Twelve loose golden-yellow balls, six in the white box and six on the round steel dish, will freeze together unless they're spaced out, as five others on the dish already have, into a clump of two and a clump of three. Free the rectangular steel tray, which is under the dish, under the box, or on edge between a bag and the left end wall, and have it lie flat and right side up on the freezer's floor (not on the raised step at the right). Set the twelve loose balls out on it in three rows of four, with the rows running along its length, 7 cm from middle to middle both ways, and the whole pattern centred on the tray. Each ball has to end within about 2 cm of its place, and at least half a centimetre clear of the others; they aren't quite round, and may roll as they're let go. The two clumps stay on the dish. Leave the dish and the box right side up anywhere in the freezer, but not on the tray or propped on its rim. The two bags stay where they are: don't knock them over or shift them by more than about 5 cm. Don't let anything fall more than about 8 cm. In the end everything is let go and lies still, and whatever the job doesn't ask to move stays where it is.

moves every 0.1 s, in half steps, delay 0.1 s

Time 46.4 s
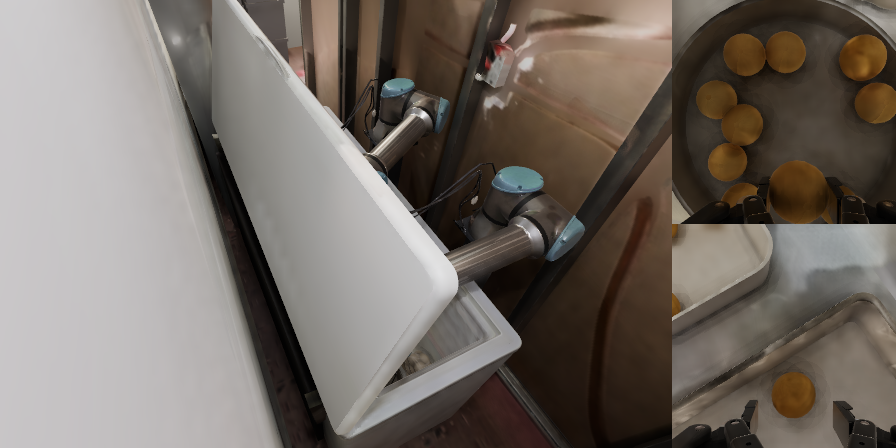C548 R505847466493598517599509488064 L522846360500600500561500421047

R499494494
R499496494
R498496496
hold
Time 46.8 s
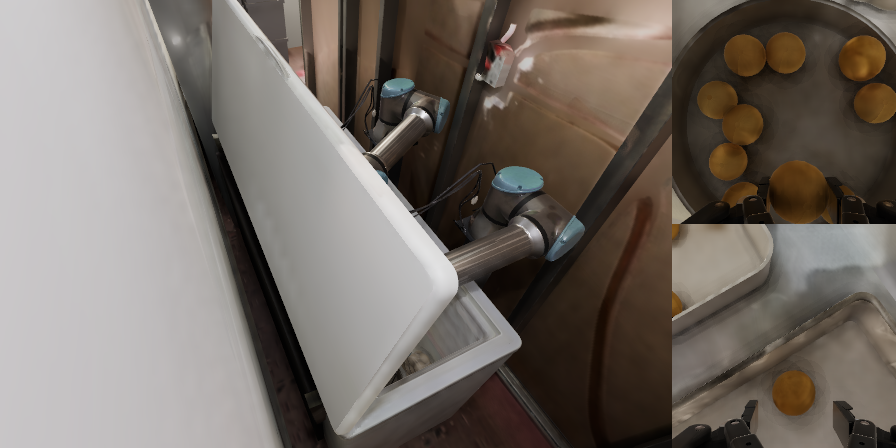C548 R505847465493598517599509488064 L522846360500600500561500421047

hold
hold
R486502507500498500500
R448502526503494502500
R394502558510486506500
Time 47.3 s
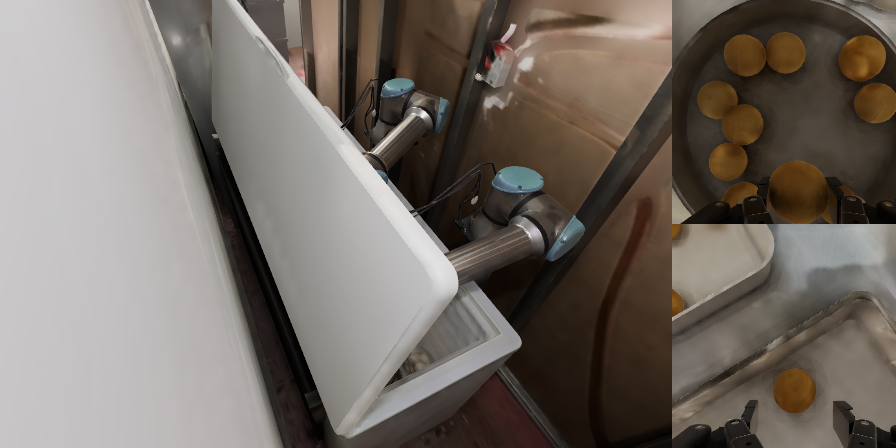C548 R504846465493598516599509488064 L522846360500600500561500421047

R336502597518480509500
R292502640525472509500
R329502623522478507500
R316498651527476503500
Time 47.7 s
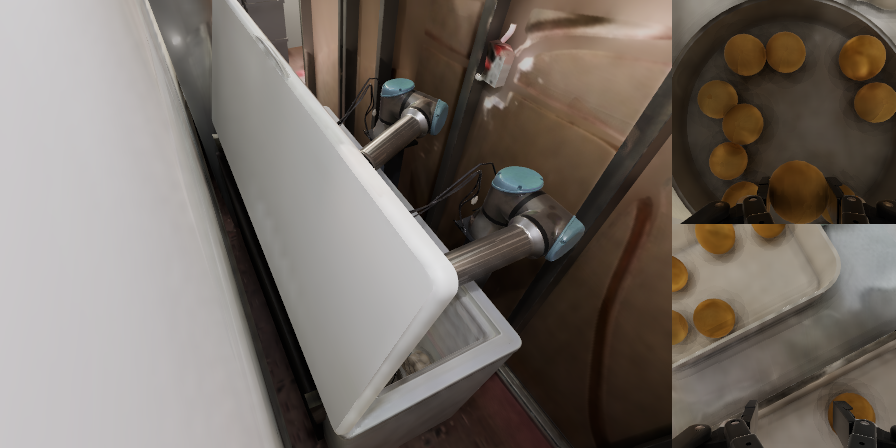C548 R487846474488597521599513496064 L522846360500600500561500421047

R318496671531476501500
R319492691534474498500
R362496656527480498500
R385494647525482497500
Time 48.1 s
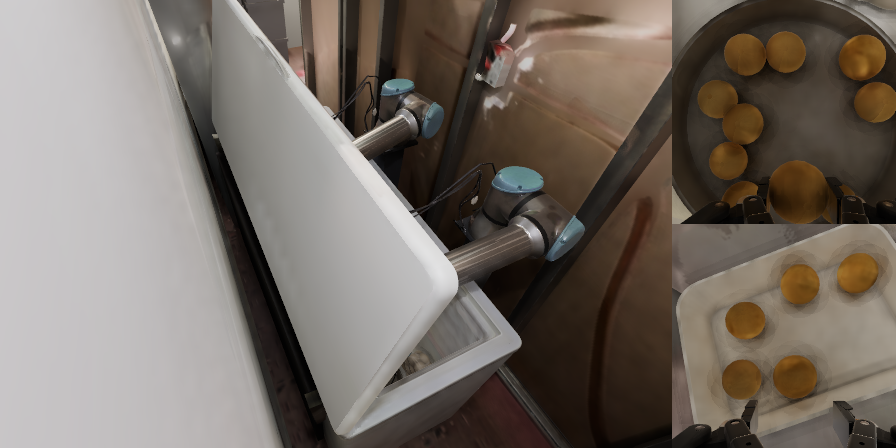C548 R465845493484594531599514507064 L522846360500600500561500421047

R418496614519488496500
R446498582514492497500
R469500552509496496500
R486502529506498499500
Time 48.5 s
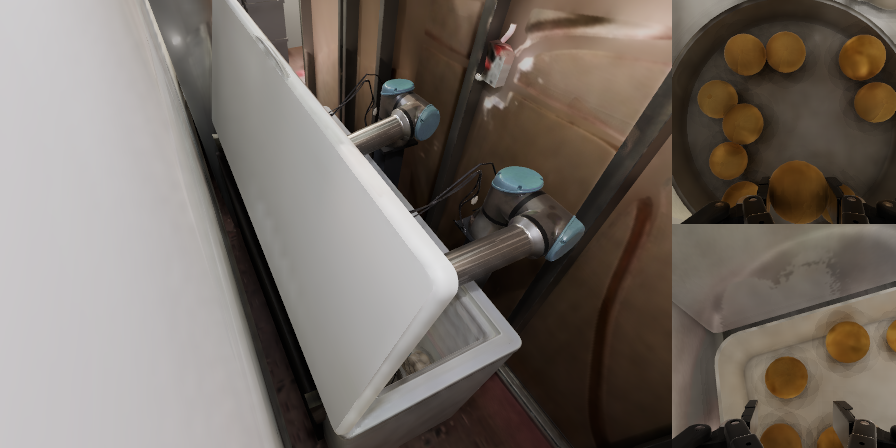C548 R453844507483591537598512514064 L522846360500600500561500421047

R496504517
R501504510
R503504507
R502504504
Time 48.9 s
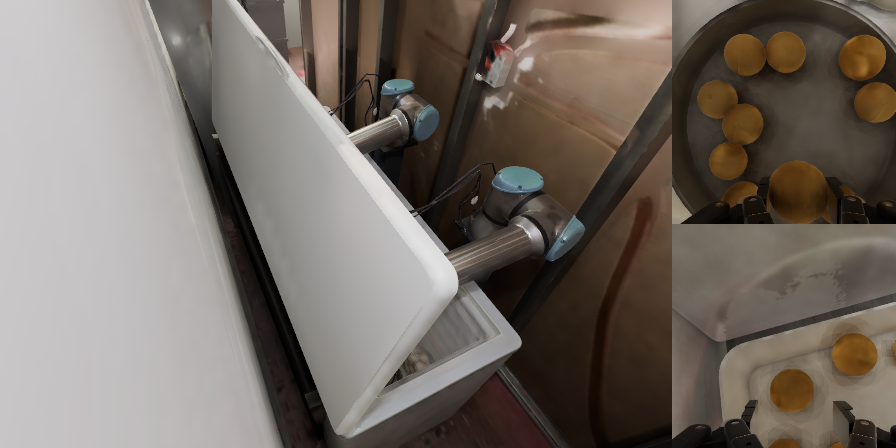C548 R451844509483591539598512515064 L522846360500600500561500421047

R503504502
hold
hold
hold
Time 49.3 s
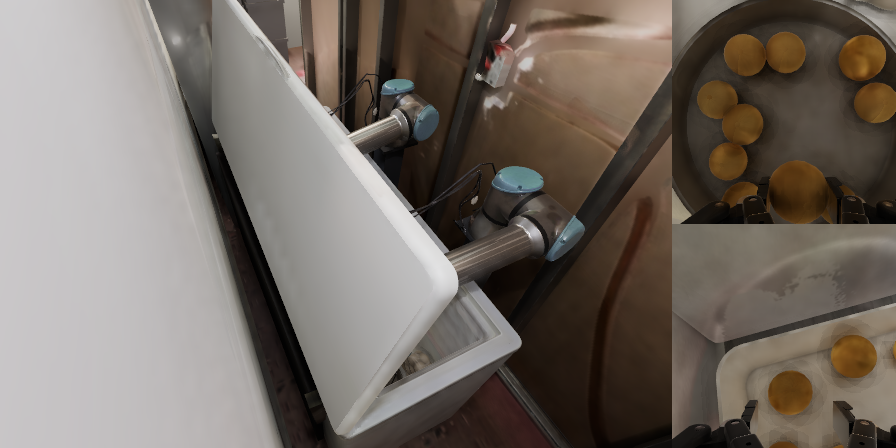C548 R452845510483590539598511515064 L522846360500600500561500421047

hold
L487500513500508500490
L453500551500530500490
L406502606500562500490
L360502671500596500490
L330502733500624500490
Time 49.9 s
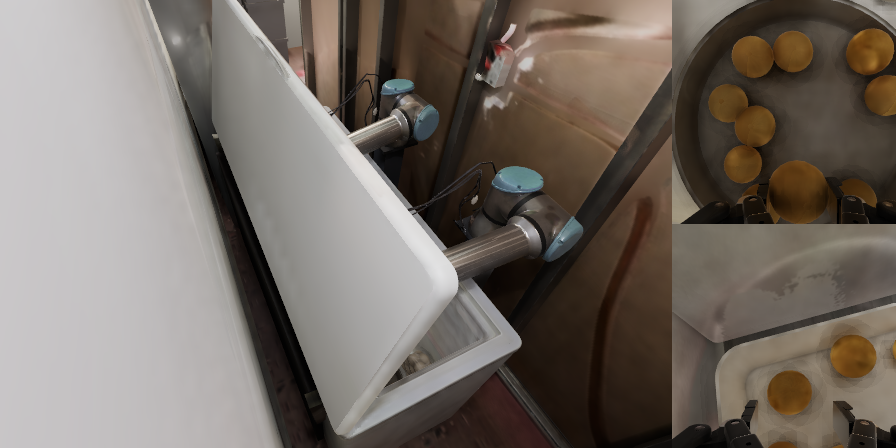C548 R452845510483590539598511515064 L517846366500600500552500415047

L361502699500604500490
L365502730500614500490
L379502741500614500490
L411502692500590500490
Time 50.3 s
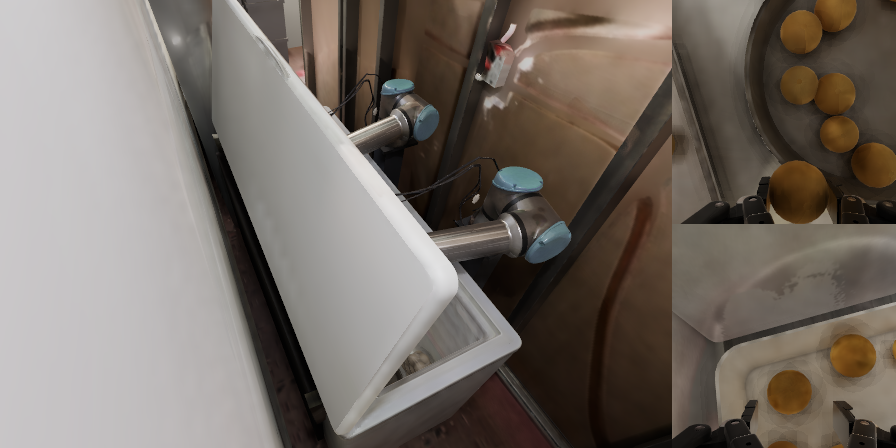C548 R452845510484591539598511515064 L499846391500600500508500400047

L423502691500586500490
L446500651500566500490
L464500608500546500490
L477500569500530500490
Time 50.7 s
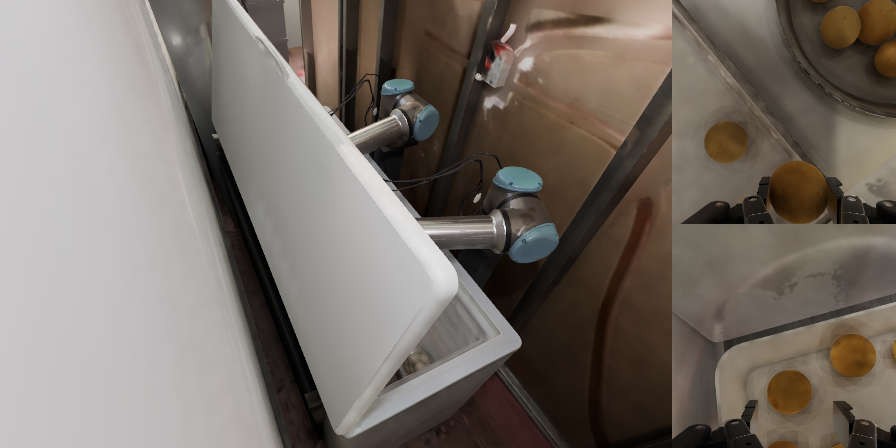C548 R452845510484591539598511515064 L489847414500600500471500404047

L488500537500516500490
L493500519500508500490
L496500510
L497500505
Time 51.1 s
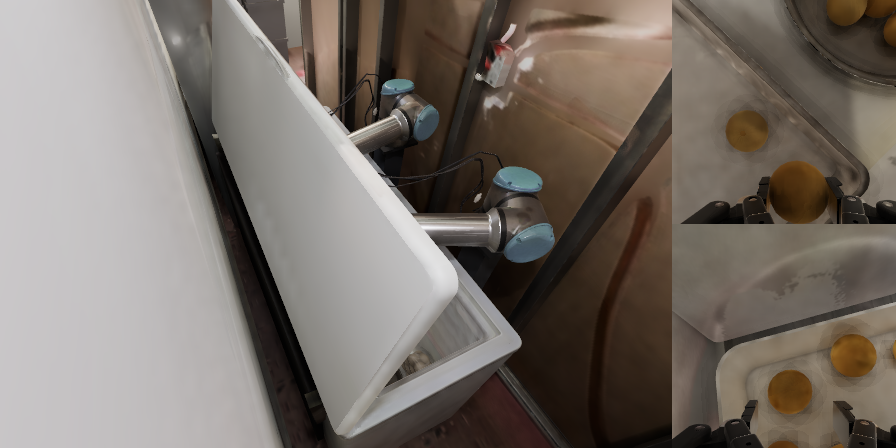C548 R452845510483591539598511515064 L487847420500600500462500407047

hold
hold
hold
hold
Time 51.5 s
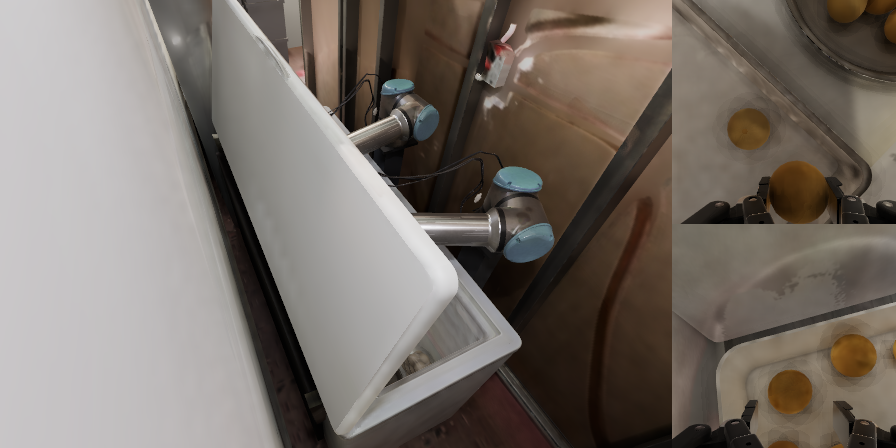C548 R452845510483591539598511515064 L487847421500600500462500408047

hold
R497510505
R495518508
R494528513
R496536517
R495540518 L501510498
R495542518 L501520498
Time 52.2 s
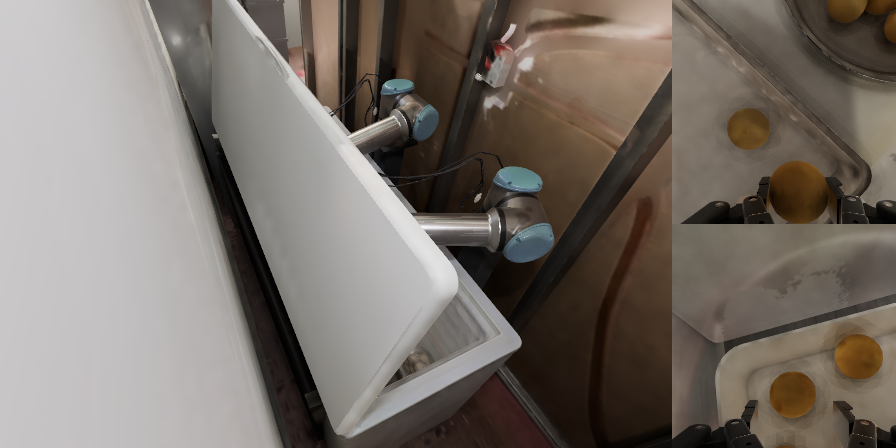C548 R451847511483591539598512515064 L487847421500600500462500408047

R495544518 L500530500
R495544518 L500538500
R495544518 L500540500
R495544518 L500542500
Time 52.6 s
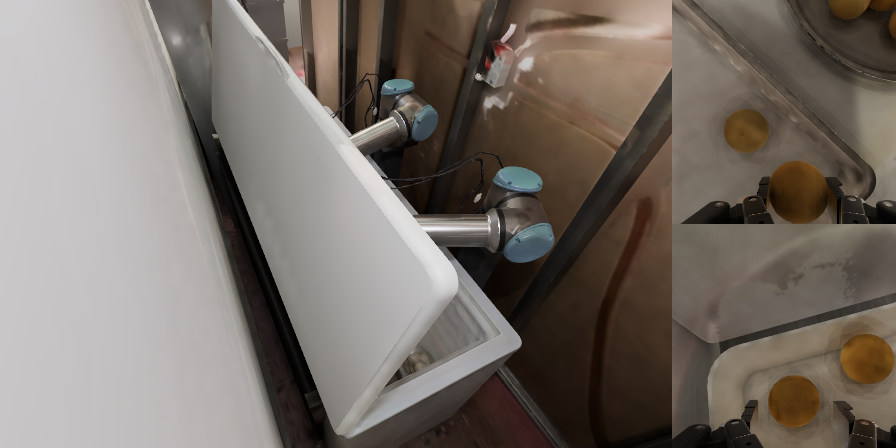C548 R450852513483591539598512515064 L487850421500600500462500407047

R494542517 L500544500
R495540516 L498544499
R498536515 L497542501
R499532513 L497540501
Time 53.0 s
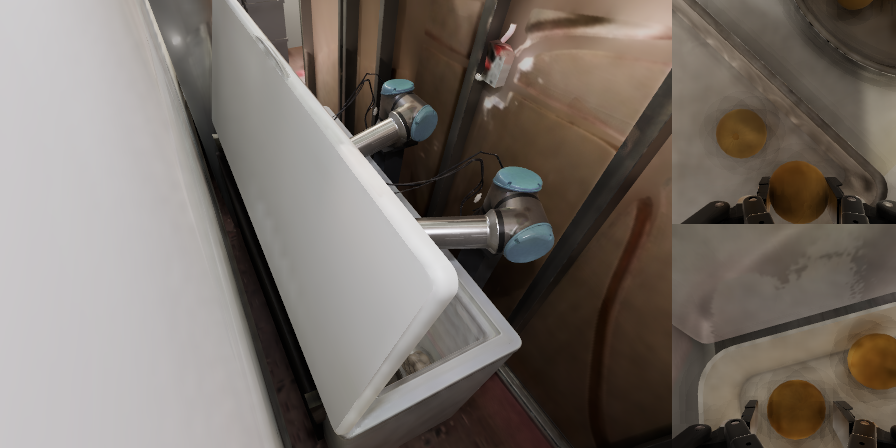C548 R449856515483591539598512515064 L487855420500600500462500407047

R500524512 L499534502
R502516508 L500530500
R503510507501500498460 L500522500500500500516
R504504505501500498460 L500514500500500500516
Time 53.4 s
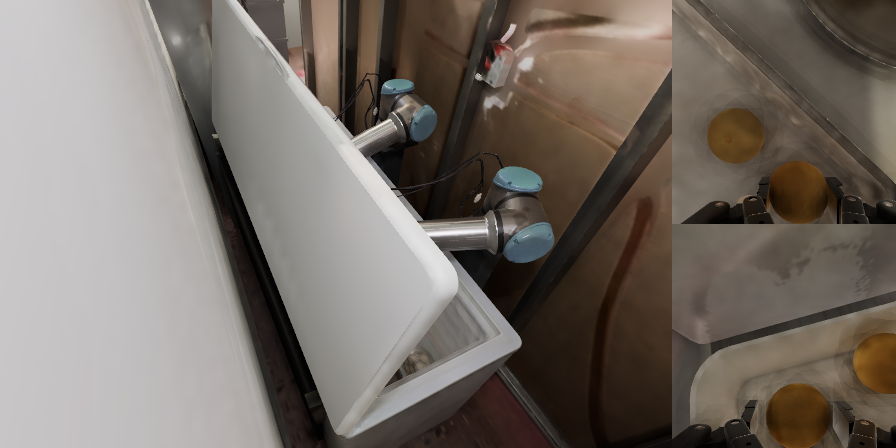C548 R448859516483591539598512515064 L487859420500600500462500407047

R505502503501500498460 L500508500500500500516
R503500502 L500504500500500500516
R503498502500500500460 L499502502500500500513
R503496502500500500460
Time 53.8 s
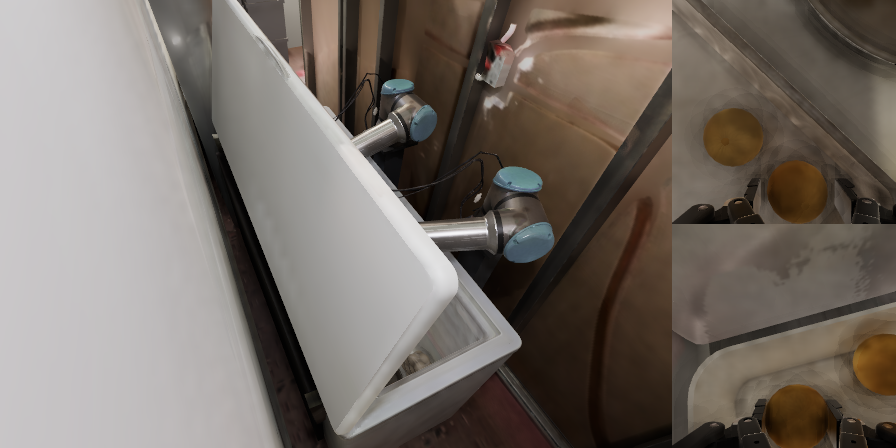C548 R448859516484591539598511515050 L487861420500600500462500407063

R505476492500500500460 L499482502
R507454481500500500460 L500464500
R513422465 L500436500
R518398452 L494408501
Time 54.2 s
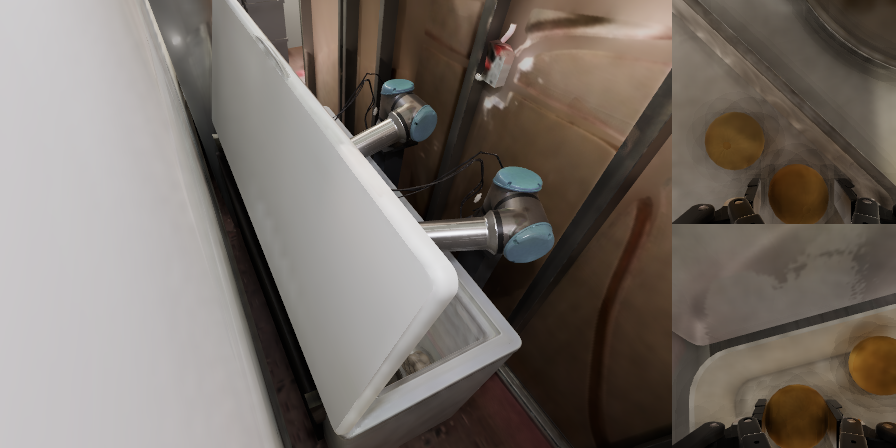C548 R449857515484590539598511515050 L488860420501600500462500407062

R520398454 L494408501
R518406457 L494414501
R513434468 L494438501
R508458479 L494458501
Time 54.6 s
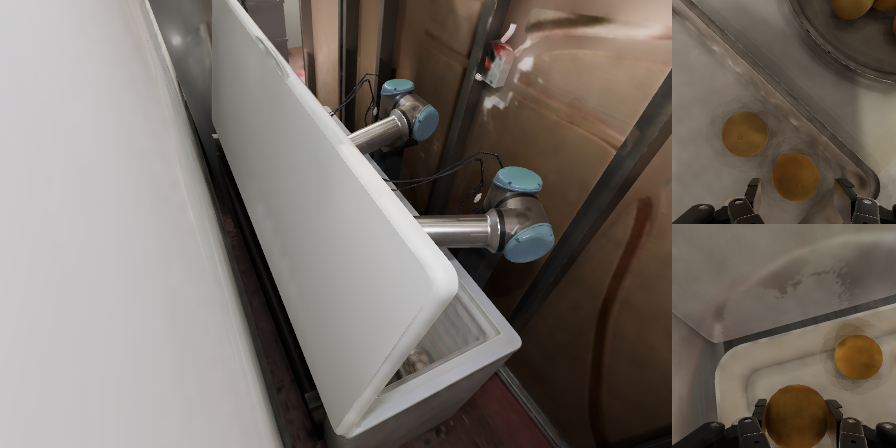C548 R451845510484590539598511515050 L487850420501600500462500407062

R505478489 L494476501
R503488495 L494486501
R502494497 L494492501
L494496501
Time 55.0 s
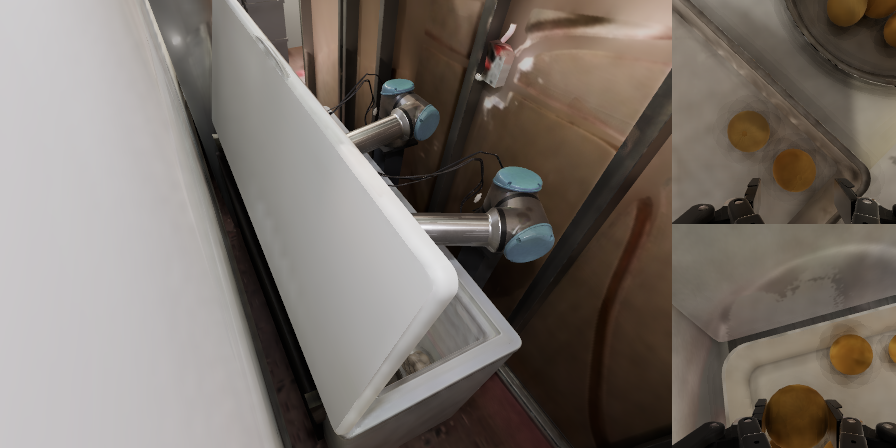C548 R452841508484590539598511515050 L487846420501600500462500407062

hold
hold
hold
hold
L503504499
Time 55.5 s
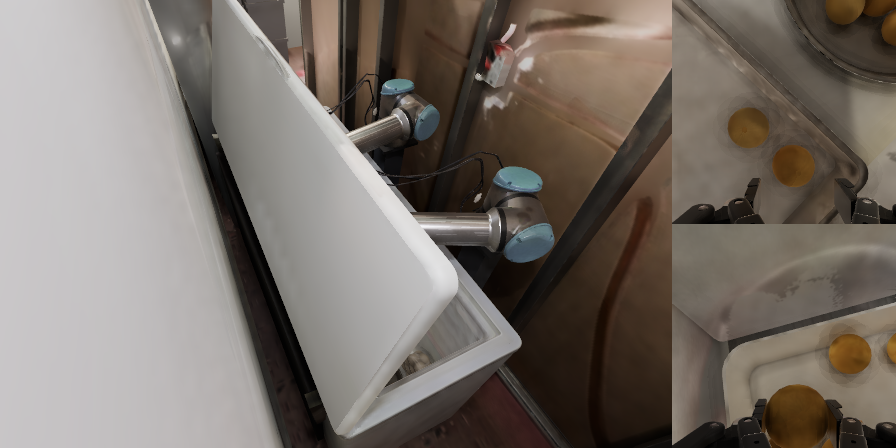C548 R452841508484591539598511515050 L486845420500600500462500407062

L504504500
L506504499
L507504500
L506502499
R502502501
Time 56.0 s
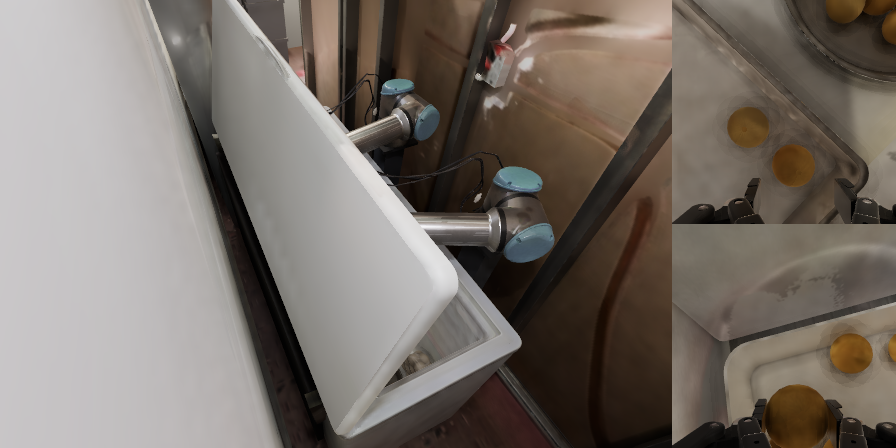C548 R452841508484591539598511515050 L486846421500600500462500407062

hold
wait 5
L500500474501490503500
L513504406504464509500
L538508318508430517500
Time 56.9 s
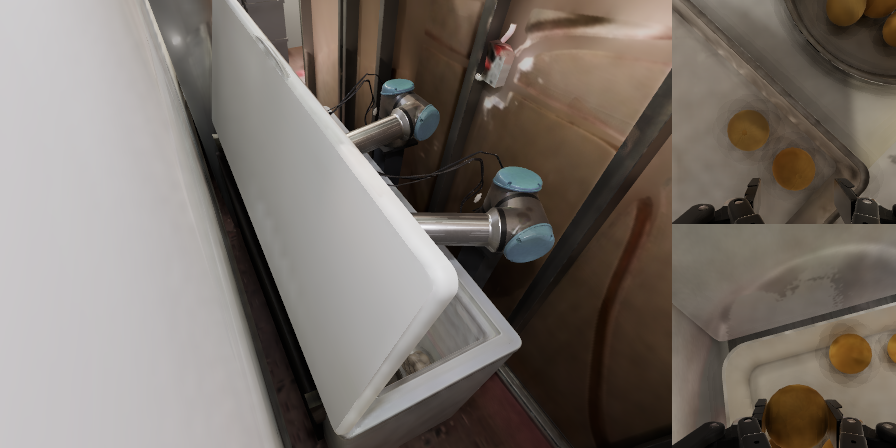C548 R452841508484591539598511515050 L487846419500600500463500407062

L574512236511396524500
L568512271511410519500
L598510247512398522500
L579508318508426517500
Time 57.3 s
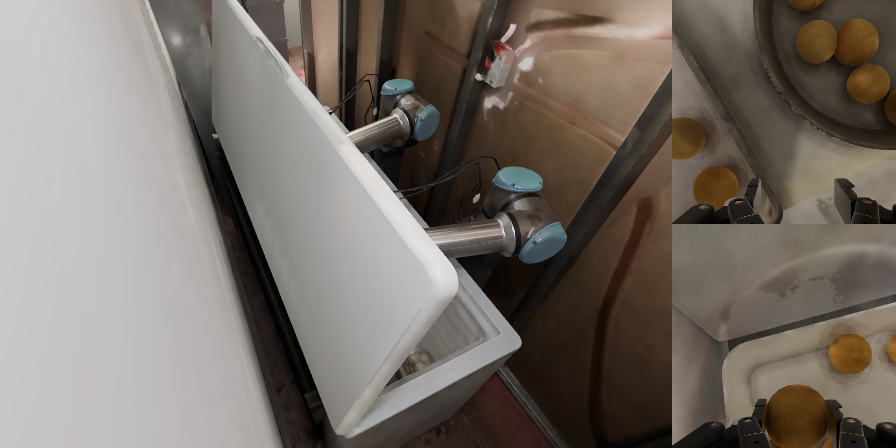C548 R452841508484591539598511515050 L492847394492600502496502400062

L593506313510422518500
L587504345506434516500
L568502387505450510500
L546502428503468507500
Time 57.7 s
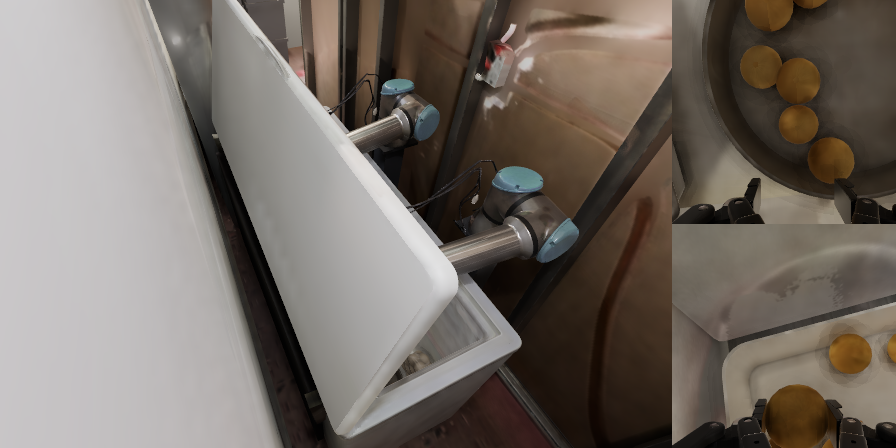C548 R452841508484591539598511515050 L502847372483599502527507404062

L528502461502482504500
L515502481501490503500
L507502493
L504502498
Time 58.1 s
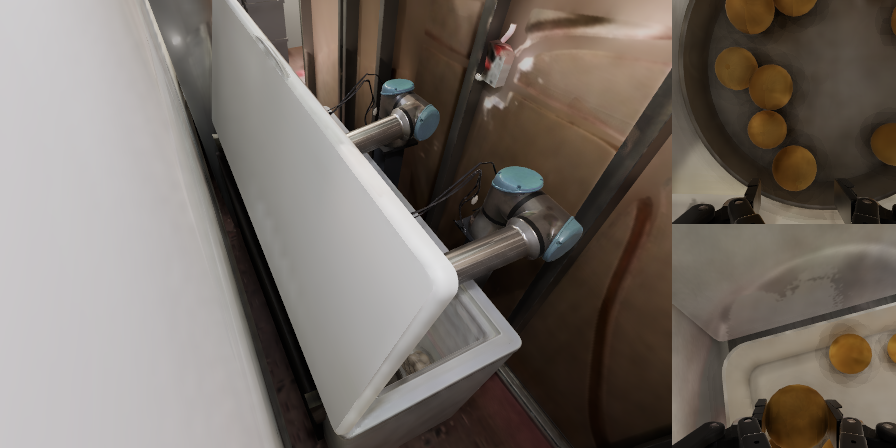C548 R452841508484590539598511515050 L507847365481598501537508407062

hold
hold
R504502474498490499490
R519510408497464498490
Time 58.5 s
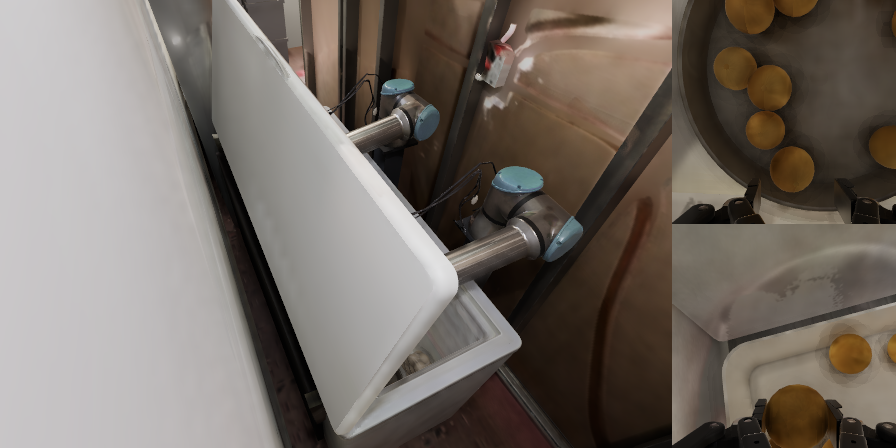C548 R452841508484590539598511515050 L507848365480598501538508408062

R548518317494430494490
R590526230493396493490
R585524267493410493490
R619524239493396493490
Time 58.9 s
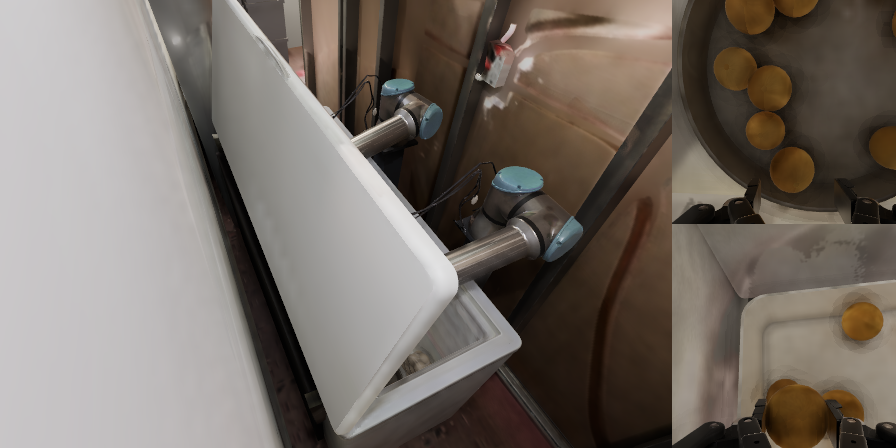C548 R456843490476592533592510538050 L507848365480598501538508408062

R597518311496424495490
R615516305496420495490
R606514338498432496490
R583512382499450497490
